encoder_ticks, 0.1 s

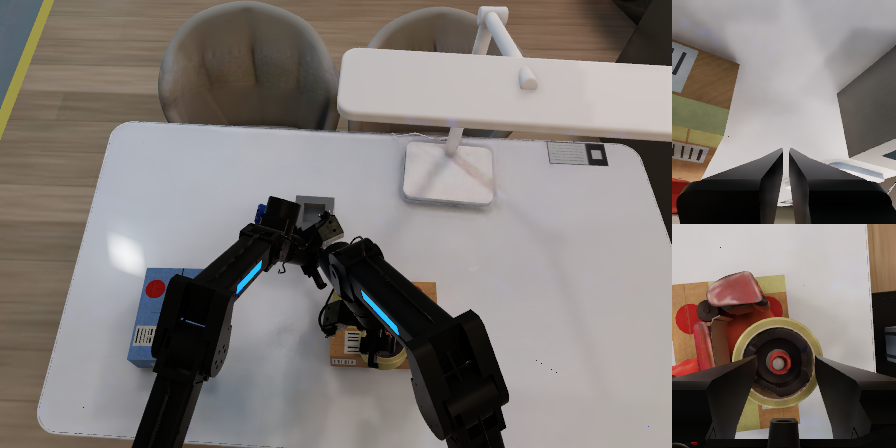R joints 29 135 100 -69 17 -53, 359 -109 180, -9 -34 -94, -99 12 5, 46. L joints -16 160 121 -22 28 41, 549 15 97, 26 -55 -80, 90 44 -1, 0. Camera 67 -26 1104, 49 2 -87, 3 -100 -1
2378,3579,3185,1268,2239,1451,46,1870,3864,3422,1795,2365,2512,0

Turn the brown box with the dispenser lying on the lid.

2379,3579,3181,1266,2238,1449,46,1870,3864,3422,1795,2365,2512,0
